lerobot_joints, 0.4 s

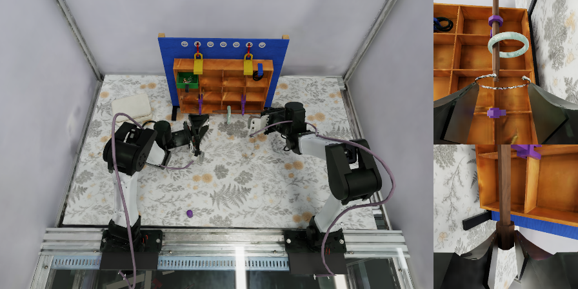R joints 13 100 49 22 -18 -83, 465 -179 115, 74 49 -46, 53 0 85, 21. L joints -17 122 42 75 53 87, 416 64 105, 35 -94 -7, -10 4 -99, 65. Camera -176 25 981, 50 0 -87, 0 -100 0
{"right_j1.pos": 12.8, "right_j2.pos": 100.2, "right_j3.pos": 48.9, "right_j4.pos": 21.5, "right_j5.pos": -18.2, "right_j6.pos": -83.4, "right_grip.pos": 22, "left_j1.pos": -16.6, "left_j2.pos": 122.1, "left_j3.pos": 42.4, "left_j4.pos": 75.2, "left_j5.pos": 52.7, "left_j6.pos": 87.5, "left_grip.pos": 71}

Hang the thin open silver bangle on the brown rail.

{"right_j1.pos": 12.8, "right_j2.pos": 100.2, "right_j3.pos": 48.9, "right_j4.pos": 21.5, "right_j5.pos": -18.2, "right_j6.pos": -83.4, "right_grip.pos": 10, "left_j1.pos": -15.3, "left_j2.pos": 128.2, "left_j3.pos": 46.0, "left_j4.pos": 84.8, "left_j5.pos": 55.2, "left_j6.pos": 87.5, "left_grip.pos": 58}
